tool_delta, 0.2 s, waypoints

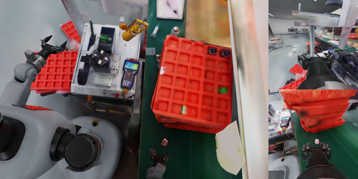R 163 1051 -44, 29 76 59, 90 0 -44, 60. L -444 946 590, 37 28 88, 92 -2 -38, 102. Camera 1116, 1 96 27, 100 -1 0

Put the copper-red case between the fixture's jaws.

R502509502499500501501
